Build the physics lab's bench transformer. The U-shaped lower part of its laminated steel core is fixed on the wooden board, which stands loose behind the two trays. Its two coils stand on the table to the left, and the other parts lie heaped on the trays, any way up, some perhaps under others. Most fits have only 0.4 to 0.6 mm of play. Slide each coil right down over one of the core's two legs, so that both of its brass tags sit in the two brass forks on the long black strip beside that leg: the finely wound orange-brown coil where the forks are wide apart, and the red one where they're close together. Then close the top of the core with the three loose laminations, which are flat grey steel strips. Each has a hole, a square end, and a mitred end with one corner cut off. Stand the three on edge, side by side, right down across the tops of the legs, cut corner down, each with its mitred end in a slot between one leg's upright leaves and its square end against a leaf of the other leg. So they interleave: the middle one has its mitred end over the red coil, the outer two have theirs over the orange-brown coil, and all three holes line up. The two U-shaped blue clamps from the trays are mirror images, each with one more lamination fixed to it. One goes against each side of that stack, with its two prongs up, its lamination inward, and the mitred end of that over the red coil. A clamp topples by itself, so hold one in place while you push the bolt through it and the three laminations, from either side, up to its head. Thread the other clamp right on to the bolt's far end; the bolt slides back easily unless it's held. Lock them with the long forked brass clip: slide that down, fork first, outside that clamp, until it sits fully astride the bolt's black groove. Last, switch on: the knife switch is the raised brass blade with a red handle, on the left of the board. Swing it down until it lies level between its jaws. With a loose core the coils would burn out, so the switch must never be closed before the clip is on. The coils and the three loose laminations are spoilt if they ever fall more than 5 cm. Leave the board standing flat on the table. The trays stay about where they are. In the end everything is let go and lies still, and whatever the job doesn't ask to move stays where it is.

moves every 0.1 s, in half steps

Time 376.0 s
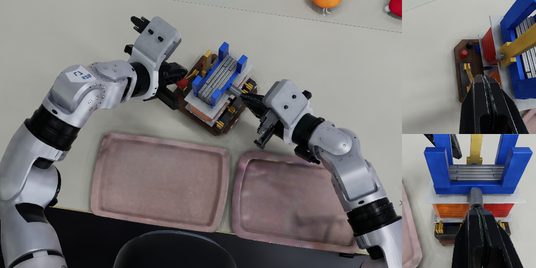C575 R517707322426537556560500580000e565685252 L496708332560571537572474435000e444677281

L502518502
L500512500
hold
hold
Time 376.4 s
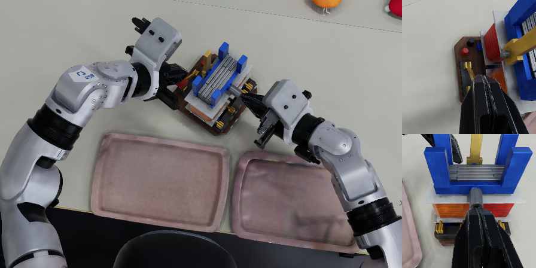C575 R517707322426537556560500580000e565685252 L496710332560572536572473436000e444677281

hold
R507496495 L497508494500498500500
R515492488 L494512489
R520486483500500502517 L492516483502498500500
R520482483500498502517 L488514485
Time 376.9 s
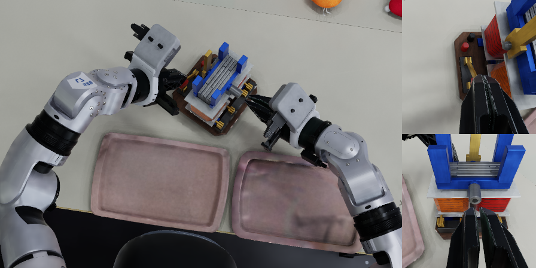C575 R520707320426537556561500580004e567684250 L495711330559571537572474436000e443679280

R522478483500498502528 L486520482
R524478481500500502518 L485524480
R524478481500500502526 L488526481
R522478481500500502519 L490524483
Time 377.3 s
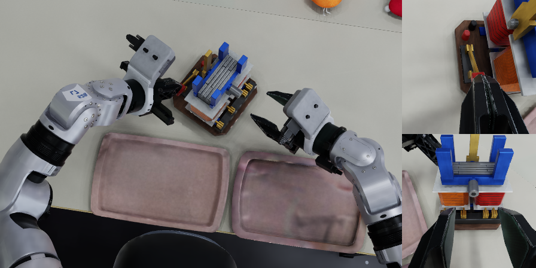C575 R524703317426537556560500580040e570682247 L493715328559571538572475436000e440682278

R515484488500500502510 L493518489
R507492493 L493520489
R504496498 L491522491
R504500499 L491520491
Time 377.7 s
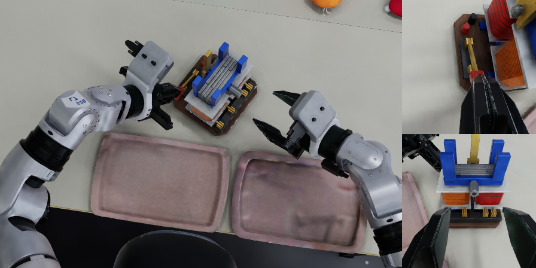C575 R525701315425536556560500580049e571680245 L493717327560570539572474436000e439684276

R504500499 L491520493
L491522491
L491524491
L491524491
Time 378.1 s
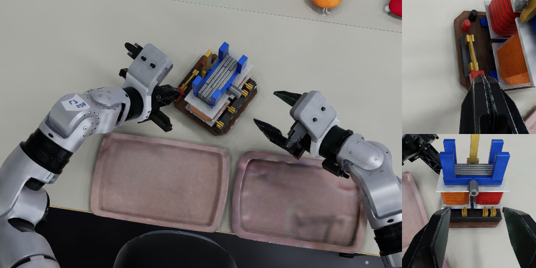C575 R525701315426536556560500580049e571680245 L492718326560570539572474435000e439684276

L491524493
L491524493
L493520493
L493518493
